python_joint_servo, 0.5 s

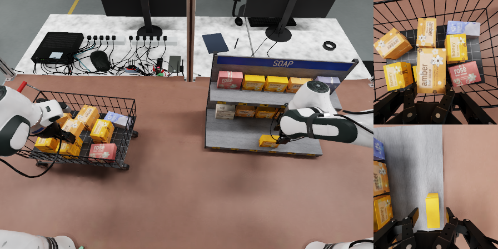R joints 14 4 -2 -136 1 142 106, 497 -411 133, 1 1 -100, -100 8 0, 68. L joints -6 -35 1 -157 2 133 6, 394 503 258, 18 -1 -98, -22 -97 -3, 63. Camera -6 10 1011, 54 1 -84, 2 -100 0
right.servo_j([0.250, 0.071, -0.031, -2.375, 0.026, 2.470, 1.849])
right.gripper.move(0.068)
left.servo_j([-0.104, -0.604, 0.019, -2.745, 0.038, 2.328, 0.108])
left.gripper.move(0.063)

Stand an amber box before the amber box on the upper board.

right.servo_j([0.252, 0.071, -0.031, -2.370, 0.026, 2.465, 1.851])
left.servo_j([-0.153, -0.640, 0.028, -2.722, 0.001, 2.268, 0.150])
left.gripper.move(0.022)
